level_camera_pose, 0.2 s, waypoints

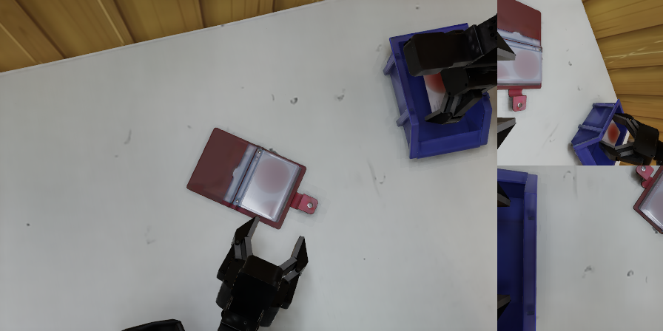R 264 894 285, -34 94 -7, -21 0 98, 85. L 38 852 62, 34 53 77, 91 0 -41, 59. Camera 954, 0 98 19, 100 0 0
R566723321466594493479500598085 L509713265534553577591500459059

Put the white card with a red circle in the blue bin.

R566728321466594493480500598074 L509713265534553577591500459060
